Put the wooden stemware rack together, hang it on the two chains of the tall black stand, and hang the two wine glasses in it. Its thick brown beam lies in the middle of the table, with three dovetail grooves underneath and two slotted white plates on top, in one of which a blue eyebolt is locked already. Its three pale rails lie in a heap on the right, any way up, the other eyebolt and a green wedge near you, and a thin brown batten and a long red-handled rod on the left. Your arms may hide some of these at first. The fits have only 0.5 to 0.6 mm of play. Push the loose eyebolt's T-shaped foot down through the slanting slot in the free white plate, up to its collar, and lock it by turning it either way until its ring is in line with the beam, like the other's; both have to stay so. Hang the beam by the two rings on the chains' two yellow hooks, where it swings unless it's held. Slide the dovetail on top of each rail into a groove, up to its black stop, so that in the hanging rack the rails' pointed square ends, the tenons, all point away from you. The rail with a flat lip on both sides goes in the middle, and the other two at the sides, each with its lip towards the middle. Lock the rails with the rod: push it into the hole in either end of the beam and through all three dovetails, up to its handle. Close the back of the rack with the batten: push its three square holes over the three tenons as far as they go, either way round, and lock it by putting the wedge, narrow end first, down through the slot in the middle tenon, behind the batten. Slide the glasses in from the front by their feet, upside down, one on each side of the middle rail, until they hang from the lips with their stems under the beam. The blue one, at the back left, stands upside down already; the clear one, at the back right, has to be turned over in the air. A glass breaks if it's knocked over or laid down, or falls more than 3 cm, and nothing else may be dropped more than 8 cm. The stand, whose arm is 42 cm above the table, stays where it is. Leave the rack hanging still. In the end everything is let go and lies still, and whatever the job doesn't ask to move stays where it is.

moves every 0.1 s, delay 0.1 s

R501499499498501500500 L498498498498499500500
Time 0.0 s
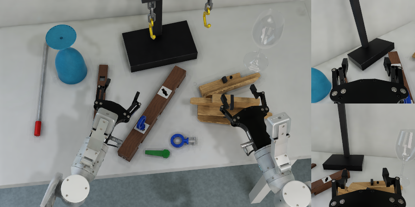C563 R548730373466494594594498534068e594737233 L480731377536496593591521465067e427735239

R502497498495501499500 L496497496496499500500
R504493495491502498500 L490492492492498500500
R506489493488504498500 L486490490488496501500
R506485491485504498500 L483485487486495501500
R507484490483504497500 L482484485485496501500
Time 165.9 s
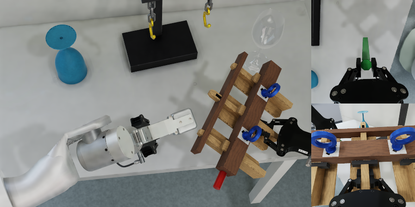C563 R556727350411515542543504590014e639680256 L497732349531583546529538412019e409667280

R497492503497497497490 L492481505506515512490
R496492503497497497490 L493481504505515512490e507460498
R495491502498497497490 L492481504505515513490e508462496
R495491502498497497490 L492480505506515513490
R496491502497497497490 L492481505506515512490
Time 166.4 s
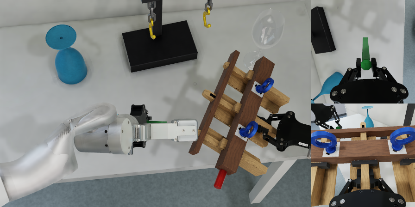C563 R555724350410523537539507592014e639679258 L494723350526585545494548412019e411650279

R496491503497496497490 L492481504506515512490
R496491503497496497490 L492481504506515512490
R496492503497497497490 L493481504505515512490
R497492503497497497490 L492481504505515512490
R497492503497497498490 L492481504506515512490
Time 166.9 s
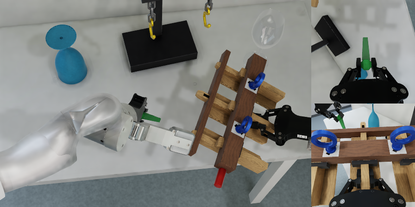C563 R552722351409530529533510594014e638677260 L491714351520586546460550423019e414638275

R497491503498497498490 L492482504505515512490
R496492502498497497490 L492482504505515512490
R496491503497497497490 L492481505506515512490
R496491503497497497490 L492482504505515512490
R497491503497497497490 L492482503505515512490
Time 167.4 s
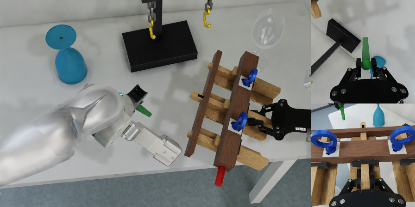C563 R550718351409536522528513595014e636676264 L488705353515586548430544443019e416631272

R496492503497497497490 L492482504505514512490
R494492503497497497490 L493483505505515512490
R488493503497497497490 L496486507506515512490
R483495504497497497490 L499489508506514512490
R478497505497497497490 L502493509505515512490
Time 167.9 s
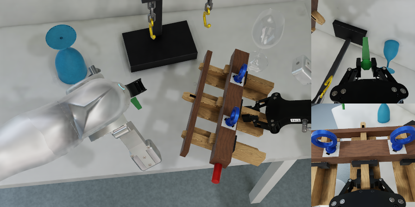C563 R545716352411543515524517596014e633675270 L486697355511585552410530469019e419627270

R475498505497497497490 L504494511505515512490e508499505
R473499505497497497490 L505495511505515512490
R474500504497497497490e486505519 L506497510504515512490
R474500505496497497490e485505519 L506497510504515511490
R473498505496497498490 L505497511505515511490
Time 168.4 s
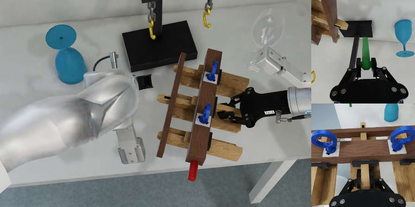C563 R532716354413549507520521596014e627675278 L488694361508582556401511498019e423625272

R484498503 L502499507503509507490
R488498503499499499490 L503502504502507506490
R487500504498499498490 L504503505502508507490
R486499502498498499490 L504504504502507506490
R492499501 L504507501501504504490
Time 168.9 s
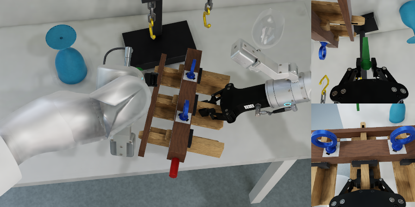C563 R523716355414551503517523596014e621676284 L490693364507580559401498514019e426624273

R497500501499500499490 L504510499500503503490
R497500501 L504511498500503502490
R497500501 L503510498
L501507499
L501507499
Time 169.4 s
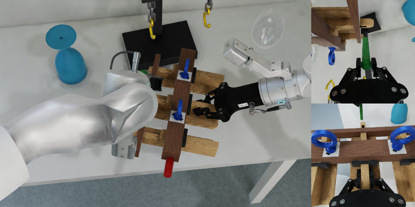C563 R521716355414552503517523596014e620676286 L493696363507580559402496517019e427625274

L501508498
L502509497
L501507499
L499504500
L498503500
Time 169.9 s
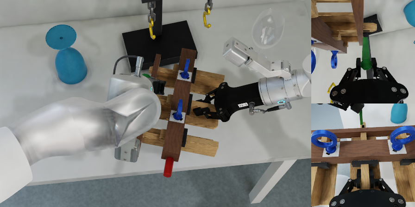C563 R522716355415552503517523596014e620676286 L494699363507580559402496518019e428625275

L498502500
L498502500
L498502500
L499501500
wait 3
L499502501501501501490
L499504501
L500506499501501500490
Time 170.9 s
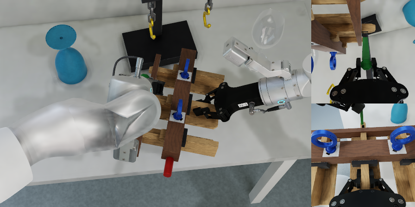C563 R522716355414552503517523596014e620676286 L493700363507580560402494518019e428625275

L500505499
L500505499
L500505499
L501504499
L501503499
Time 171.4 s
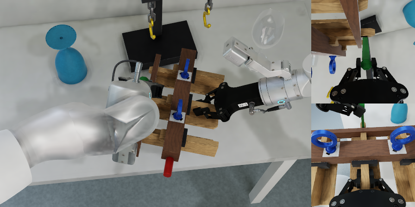C563 R522716355414552503517523596014e620676286 L493702363507579561402494518019e427626276

L501503500
L501503500
L501503500
L501503500
L500504499
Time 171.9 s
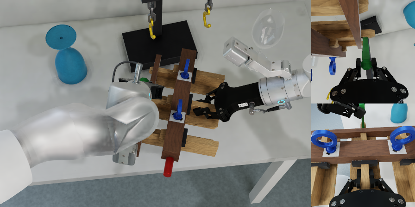C563 R522716355415552503517523596014e620676286 L493703363507579561402495518019e427627276

L500504498
L500503499
L500502499
hold
hold
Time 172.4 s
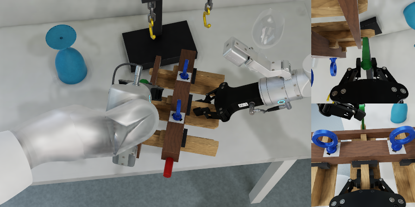C563 R522716355415552502517523596014e620676286 L493704362507579560402495518019e427627276

hold
L500498501499498498490
L500496502497495496490
L500497502497496497490
L501500501
L502503499
L502502498
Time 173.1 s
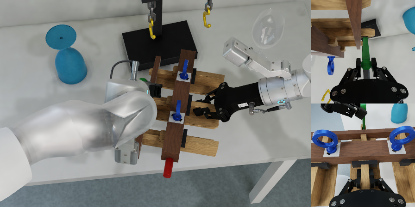C563 R522716355414552502517523596014e620676286 L492704363507581559401499514019e427627276

L501502498
L501502497
L500503496
L500503496
L500505497
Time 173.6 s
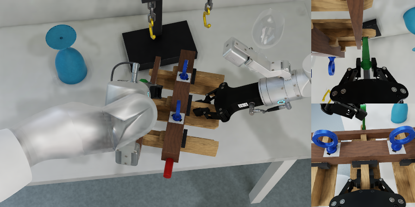C563 R522716355415552502517523596014e620676286 L492704362508580559401499514019e427627276

L500505498
L500505498
L500504498
L500504498
L500503498
L500503499
L500502499
L500502499
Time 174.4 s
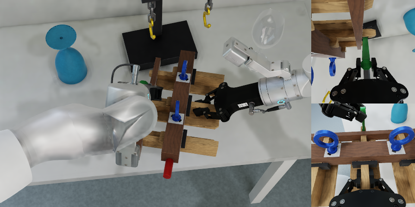C563 R522716355415552502517523596014e620676286 L492705362507580559401499514019e427628277

hold
hold
L501498500
L501498500
L501498501
L501498501
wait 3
L499501500
L499503499
L499507498501499499490
L498509498
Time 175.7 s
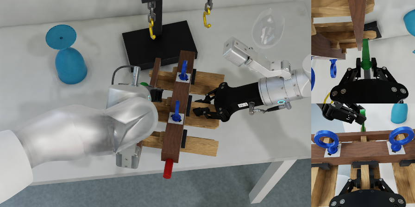C563 R522716355415552503517523596014e620676286 L493706362508580559401499514019e427628277

L498509498
L498509498499499499490
L498510498
L498510498499499499490
L498509498
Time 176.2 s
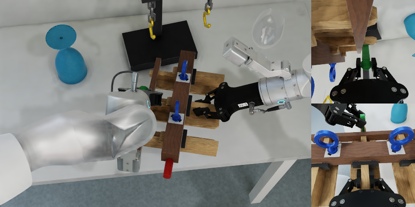C563 R522716355415552503517523596014e620676286 L492709361508580560401501512019e426629277

L498509497499500499490
L498508498499500499514
L498507498499500500512
L498505498499500500510
L499503499
